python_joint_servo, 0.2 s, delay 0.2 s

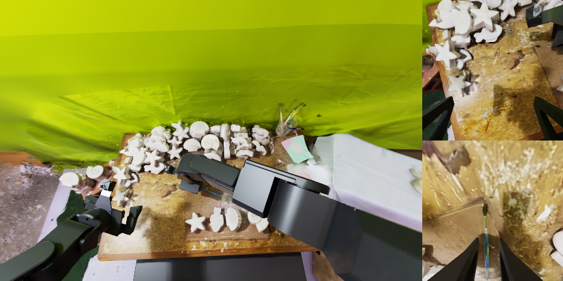R joints -29 -8 70 -44 -20 14 70, 428 81 32, -2 -10 -100, 95 -31 1, 25. L joints -22 -52 -35 111 41 25 -22, 332 287 150, 56 -16 -82, -26 -97 1, 99. Torso joints 180. Base. Camera 218 24 727, 50 1 -87, 0 -100 -1
right.servo_j([-0.504, -0.147, 1.229, -0.769, -0.345, 0.242, 1.213])
right.gripper.move(0.025)
left.servo_j([-0.388, -0.910, -0.617, 1.930, 0.718, 0.433, -0.385])
left.gripper.move(0.099)
torso.move(0.180)
base.move(0.000, 0.000, 0.000)

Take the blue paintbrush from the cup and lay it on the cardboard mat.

right.servo_j([-0.397, 0.083, 1.159, -1.218, -0.339, 0.070, 1.332])
right.gripper.move(0.044)
left.gripper.move(0.100)
